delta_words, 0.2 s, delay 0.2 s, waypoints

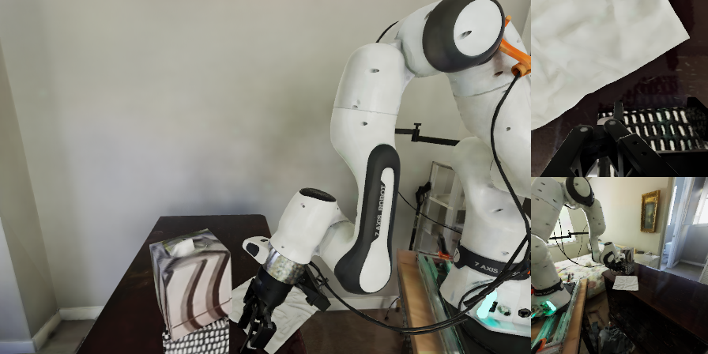R -27 477 433, -40 91 -9, 19 -1 -98, 62. Camera 513, 1 27 96, 100 -4 0

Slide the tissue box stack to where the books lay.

R left 38 down 15 ccw 1 tipleft 2 open 1
